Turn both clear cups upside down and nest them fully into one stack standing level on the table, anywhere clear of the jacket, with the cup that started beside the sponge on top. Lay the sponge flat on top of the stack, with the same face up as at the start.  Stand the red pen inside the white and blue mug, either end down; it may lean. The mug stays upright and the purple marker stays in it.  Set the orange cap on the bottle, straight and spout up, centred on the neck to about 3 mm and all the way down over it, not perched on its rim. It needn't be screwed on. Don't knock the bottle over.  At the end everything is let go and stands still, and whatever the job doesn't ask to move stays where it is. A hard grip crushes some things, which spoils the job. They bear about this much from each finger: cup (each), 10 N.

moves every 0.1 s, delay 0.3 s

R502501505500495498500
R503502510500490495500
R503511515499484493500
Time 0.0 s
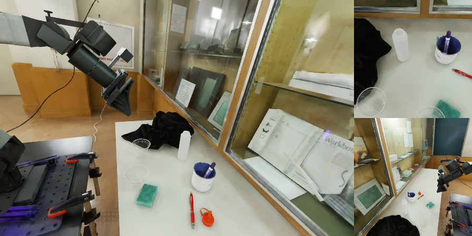C524 R465550365568565534543501410074

R501523517498479493500
R498535518496476494476
R497538519496474494476
R497537520496473493487
R498536520496473493508
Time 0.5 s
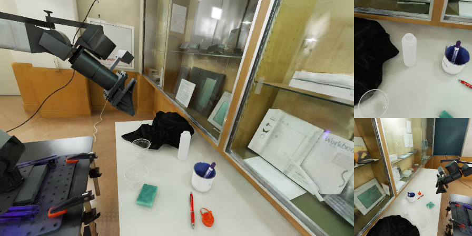C524 R466553369567561542555498417068

R498537520496473493500
R498540520496473494500
R496544520496473495500
R495545520495473495500
R494544519496473495500
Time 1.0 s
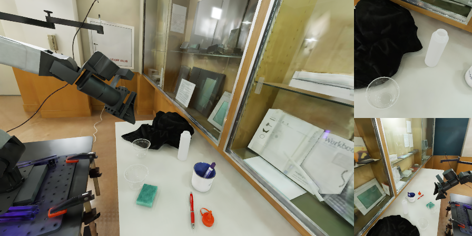C524 R465567375555560558577490438049

R494544519496473494500
R493544517496473495500
R492545517496473495500
R492543516496474495500
R490540515497476496500
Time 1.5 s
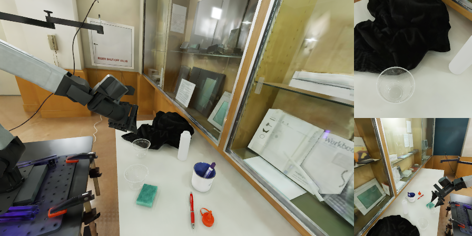C524 R464584381537561570593482467049

R490534512497480497500
R489529511498483498500
R489525508498486499500
R490523507498488500500
R490522505498490501500
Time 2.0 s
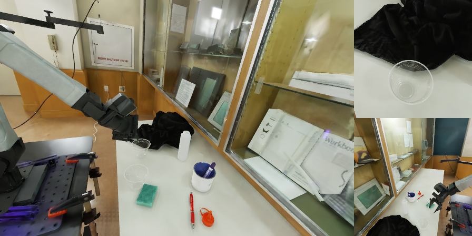C524 R464596386522563575597477492049

R490521505498492501500
R491517504499493501500
R491516504499494502500
R491518503498495504500
R491518502498496505500
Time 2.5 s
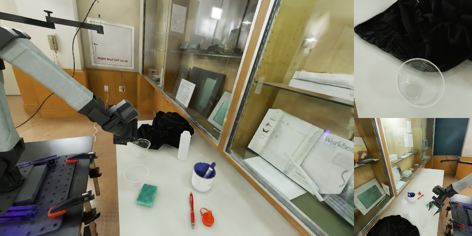C524 R463600387516564575597475501049

R491515502499497504500
R493509502499498503500
R493507502500498502500
R493507502500498502500
R494507502500498503500
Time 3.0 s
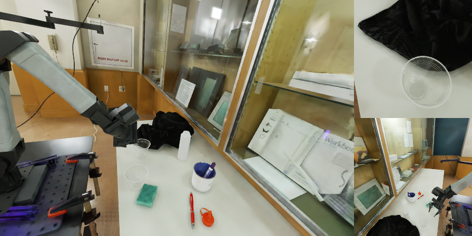C524 R462603388513565575597476504049

R494508501499498503500
R494507500
R496504499
R497502499
R498501499
R498502498
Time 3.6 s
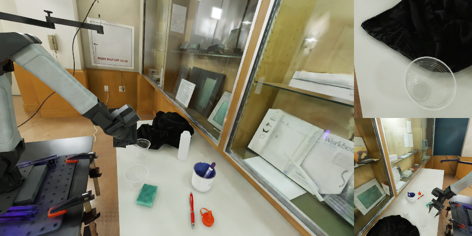C524 R461605389511565575597477506049

R498502498
R498501499
hold
hold
hold
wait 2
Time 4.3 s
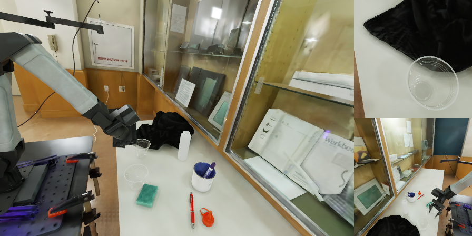C524 R461605388510566575597478506049

R503500505500502499500
R505501510501503499500
R504503522501504499500
R506504531501505498500
R505504538501505497500
R508501541502505496500
R513496530503505495500
R515495528503505494500
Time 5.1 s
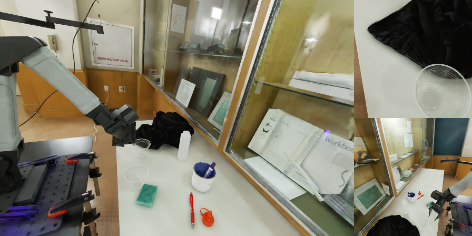C524 R456609396506567574598482508049

R514497525503504495500
R513498522503504495500
R511502519503502496500
R513504513503502496500
R514503510502502496500
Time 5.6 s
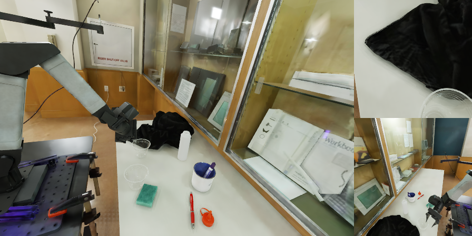C524 R456611407507566575598480508049

R515503507502502496500
R515500506502503495500
R515500506503503495500
R515501504502503496500
R514500503502503496500
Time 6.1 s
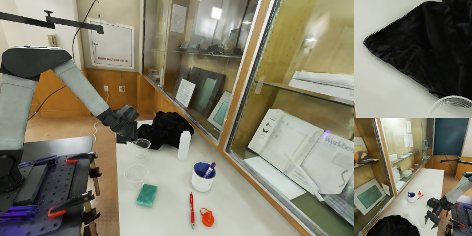C524 R456615408507566575598481508049

R512502502501503497500
R512502502501503497500
R511500502501503497500
R511499501501503497500
R512496502501503497500
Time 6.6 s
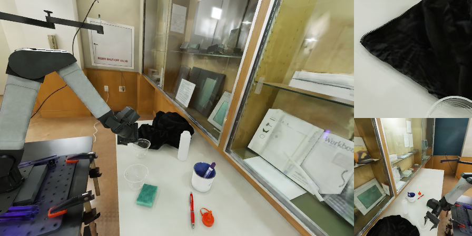C524 R457617409507566575598480508049

R512496502502503497500
R511496502501502497500
R511496502501502497500
R510496502501502497500
R508497501501502497500
R505499500
R503500499
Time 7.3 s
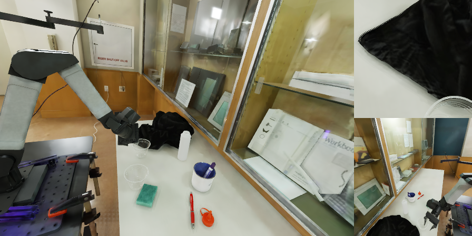C524 R458617409508566575598479508049

hold
hold
R499501499
hold
R498501500
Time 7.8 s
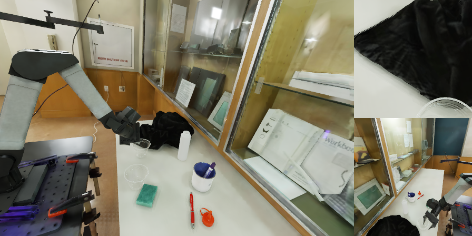C524 R460617410511565575597477506049

R498501500
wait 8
R499501499500500501460
R499501499500500501460
R499501499500500501470
R499501500500500501492
hold
hold
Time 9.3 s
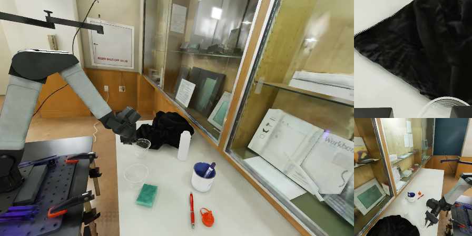C524 R460617410511565575597477506010

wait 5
R496501496497500501500
R492502493493500503500
R486499489486500503500
R481496484479501502500
R473492484473500500500
R469488485469499499500
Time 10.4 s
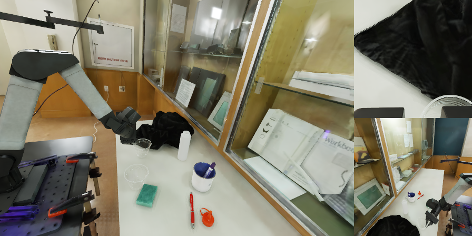C524 R459617409510567573598479506005

R474486488469497496500
R481485489471496494500
R488487488472496493500
R490491487472495493500
R491497487471494493500
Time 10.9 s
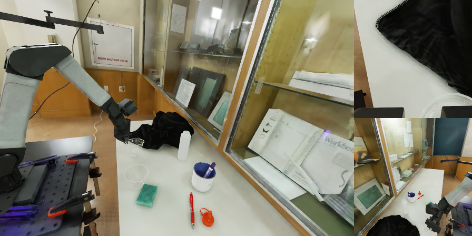C524 R448615409506587549597484517005

R490502486470493494500
R491503485469492493500
R493500486470491492500
R494498488472490491500
R495497490473489491500
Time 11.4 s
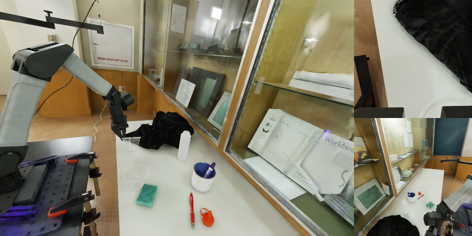C524 R444613410508597524595485528005

R496498492474489490500
R497499493474488490500
R497501494475488489500
R497502496476487489500
R497504497479488490500
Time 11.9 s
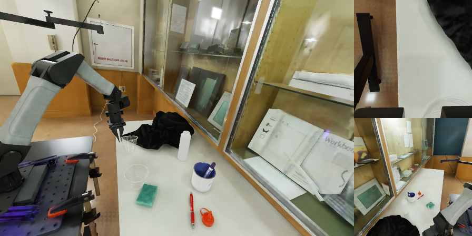C524 R440616410516598492589489545005

R498503499483489491500
R500501499487491493500
R503499500491493494500
R504499503495495495500
R503500504497496496500
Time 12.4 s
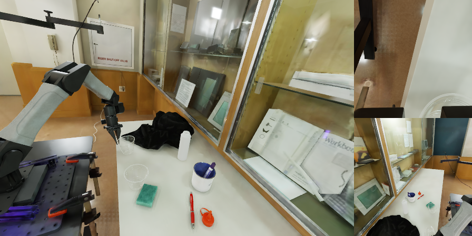C524 R437621410526592472582495557005

R502502506498496497500
R501502506498496497500
R501502506499497498500
R501501505500497499524
R501500505500498499524
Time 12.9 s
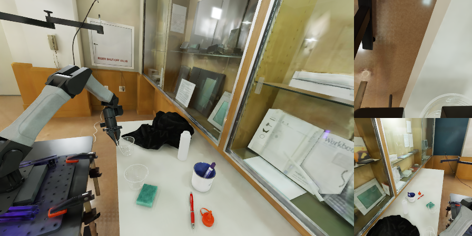C524 R437622410529590468580495559005

R501500505500498499515
R501500505
R501499504
R501498504
R501498503
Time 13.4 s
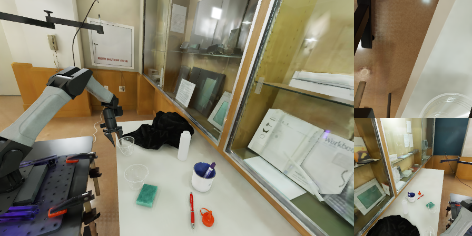C524 R437623410529590468580495560030

R501498502
hold
hold
hold
R497497499499500500500
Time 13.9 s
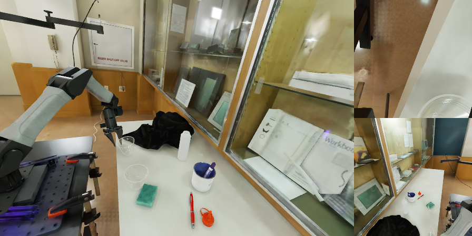C524 R437623411530590468579495561030

R494494498497501501500
R490488505497501502500
R487484512499502503500
R489481514504505506500
R490481511508509510500
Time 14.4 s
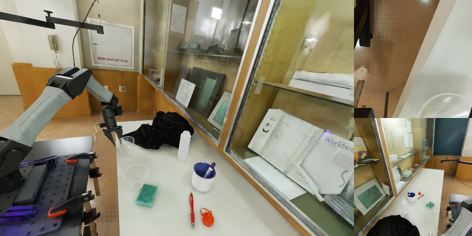C524 R437622411531589467578496562030

R495479503512512515500
R498475501516514518500
R505468502521515518500
R508462505525514517500
R510466509528509516500
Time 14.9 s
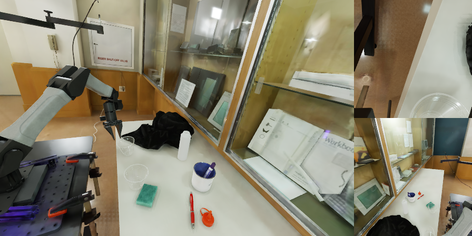C524 R434617418523593472581498559030

R510474512529504516500
R511483511530500515500
R513487510530498514500
R514487508531497514540
R515485510532497513540
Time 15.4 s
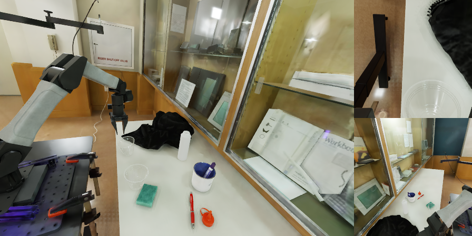C524 R440607416501600498589500545030

R515483511533497512532
R515482512533496511510
R513485510534496510500
R511488508534496510500
R507492503533496510500
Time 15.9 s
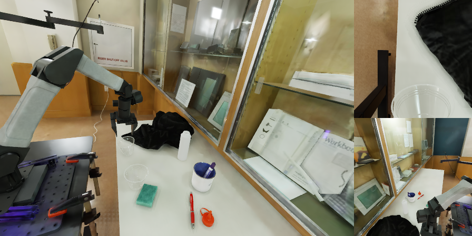C524 R446608414486596524590502544074

R506494501533496509500
R504495499533496509500
R504494498533496509500
R505493498533496509500
R505495497533496509500
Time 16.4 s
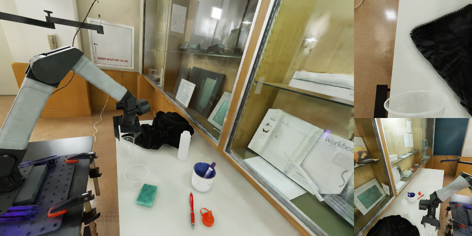C524 R450612409472580552590502544074

R502500494532496510500
R497507490529497511500
R493505492522497510500
R494502494519498508500
R497498497517499506500
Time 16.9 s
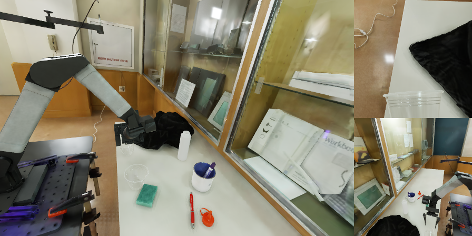C524 R453615404462552576589499545074

R498498496515500506500
R499498494513501507500
R501496496510501505500
R503494497508501504500
R505494499506501503500
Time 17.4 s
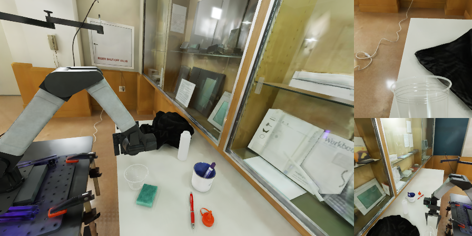C524 R451619401458537583589499545074

R506496498505502503500
R506499496503503503500
R503498496503503503500
R502496498503502503500
R501495499503502503500
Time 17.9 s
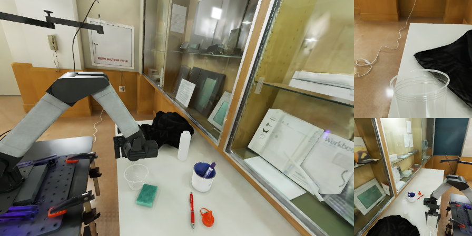C524 R453620400458532585589499545074

R501495499503502503500
R502495499503502502500
R502495500503502502500
R501496499502501502500
R500497500
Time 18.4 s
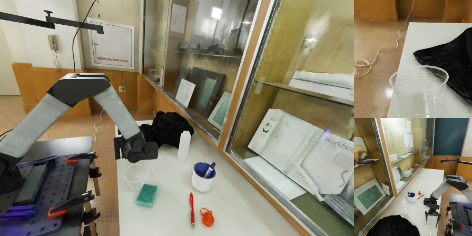C524 R453620399458532585590499544074

hold
hold
hold
hold
hold
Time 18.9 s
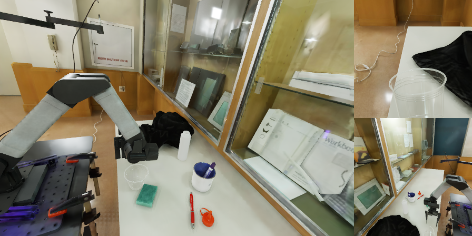C524 R454619399459529586590500543074

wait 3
R497504500498498500500
R494508500496496500500
R495512504495494499500
R496515506493492497500
R496514511495493497500
R495512514497495497500
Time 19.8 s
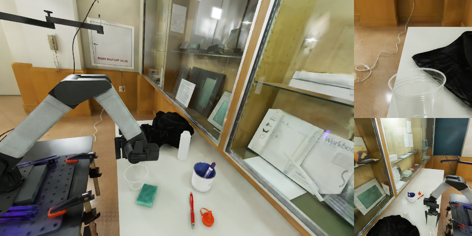C524 R454620399458529586590500544074

R495508509498497498500
R497508508499498499500
R498508508500499499500
R498507508
R496506510
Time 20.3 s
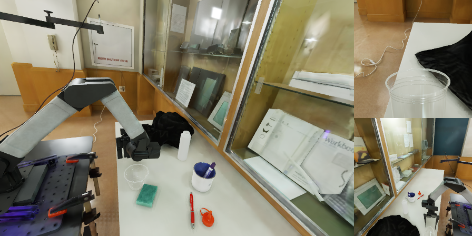C524 R453623403453532582587500550074

R495505510501499500500
R494505509
R491505506
R490505504
R490504503
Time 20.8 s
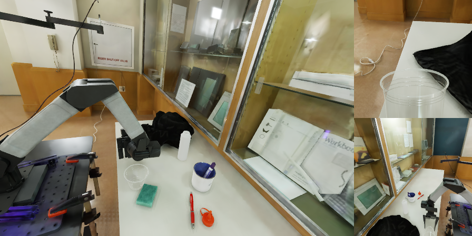C524 R453625406453532582586498550074

R492502502
R495501503
R495500502
R495500502
R494500502
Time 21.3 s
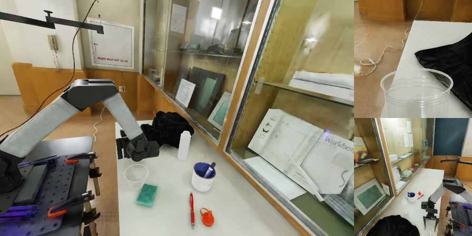C524 R452626407453532582586499550074

R495500502
R497499501
hold
R501498500
hold
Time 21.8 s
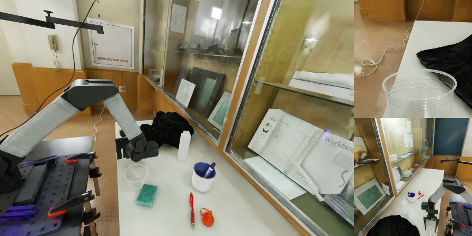C524 R450627407452531582586500551074

hold
R501498500
R501498500
R501498500
R501498500
R501498500
R501498500
R501498500
R501498500
R501498500
R501498501
R501498500
R501498501
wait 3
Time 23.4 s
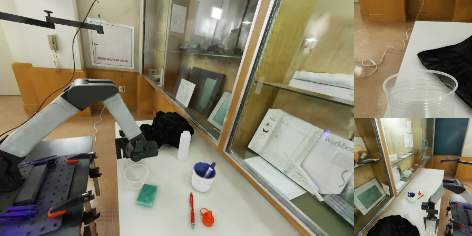C524 R450626407452531582586500551074

hold
hold
R500501500500500501487
R500501500500500501487
hold
hold
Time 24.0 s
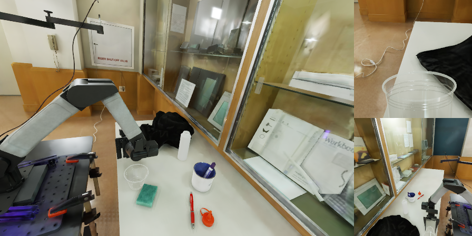C524 R451626407452531582586499551070

hold
hold
hold
hold
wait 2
R500502499
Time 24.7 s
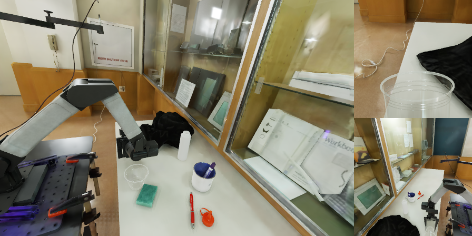C524 R450626407452531582586500551064

R499502499
R499502499
R499503499
R499503499
R499502499
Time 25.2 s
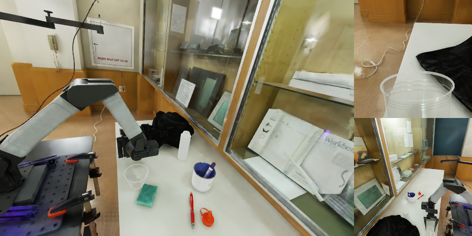C524 R451625408452531582586500551064

R499502500
R499502500
R499502500
hold
hold
hold
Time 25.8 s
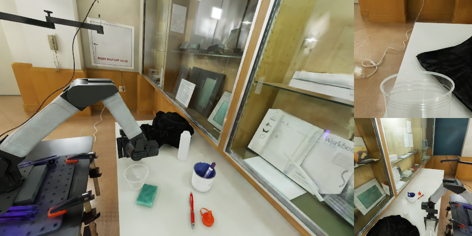C524 R451626407452531582586500551064

hold
R499499497497499500500
R498497495495499500500
R500492489489497497500
R502488483484496493500
R510482479479494488500
R515476476476492484500
R521473478476491481500
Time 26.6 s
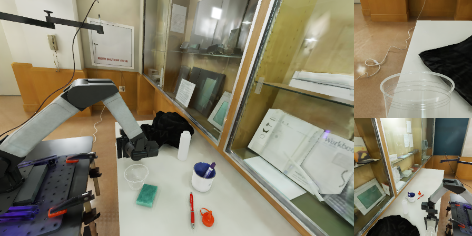C524 R450626406450533580586504551064

R522473478476491480500
R519477480476492480500
R516481481476492480500
R515483482476493480500
R515482483476493479500
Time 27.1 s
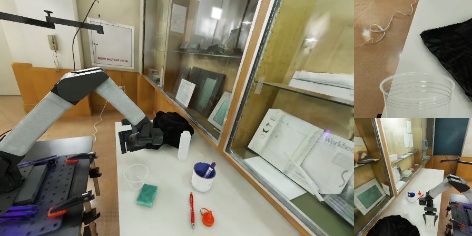C524 R457619400453562563582503558064

R517481483477494478500
R518479484477494477500
R519479485478495476500
R520479486479495476500
R520479487480496476500
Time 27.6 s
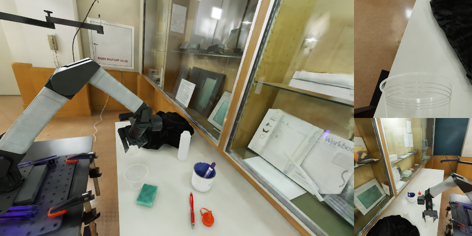C524 R460617396461582542576502565064

R520479487480496475500
R521478489481496474500
R522478490482495473500
R523479491484495472500
R522481490484496472500
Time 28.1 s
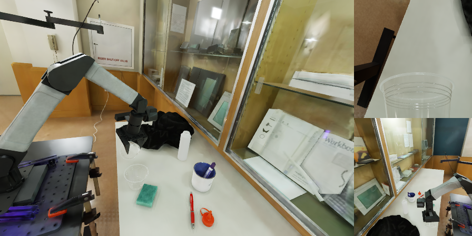C524 R463615393478596516570504572064

R520483490484496472500
R520483491484496472500
R520484493486496471500
R520485494487496470500
R519488494487496471500
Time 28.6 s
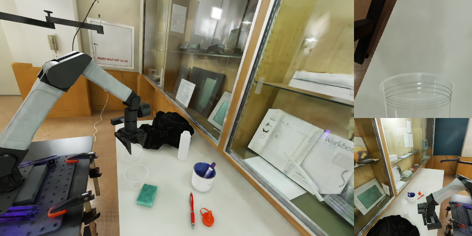C524 R467614391503600494563503578064

R519490496488495471500
R516494497489496473500
R512500496490496477500
R509500495492497483500
R506502496494499488500
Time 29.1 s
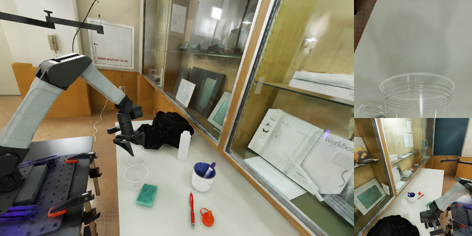C524 R471614389534591478555499583064

R505501497496499491500
R503502498497499493500
R500505497497499495500
R499504497496500496500
R499504496496500497500
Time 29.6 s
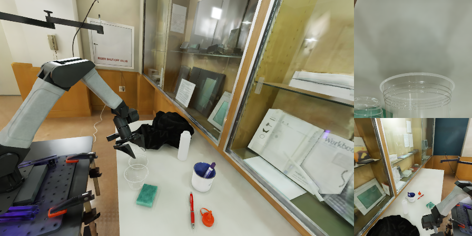C524 R472616389545585474553498585064

R498504496496499498500
R499501497497500497500
R499499498498500497500
R499498498498500497500
R500498498498500497500
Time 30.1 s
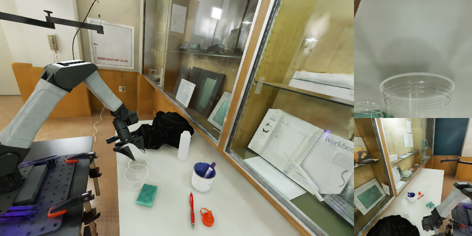C524 R472619388545585472553500585064

R500498497498500497500
R500497497498500497500
R500498497499500497500
R500499498
hold
R501498501
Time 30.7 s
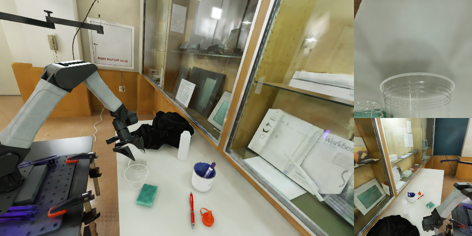C524 R471619388546584471552500585064

R501498501
hold
hold
hold
R500499500500500500510
